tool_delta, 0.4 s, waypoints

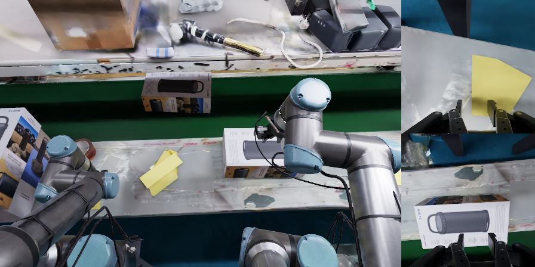R 231 680 435, -1 97 26, -100 -1 1, 44. L -418 940 378, 0 100 0, -97 0 -23, 44. Camera 972, 0 83 56, 100 0 0

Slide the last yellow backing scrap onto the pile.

R500500500500500500499 L497501513501500499488
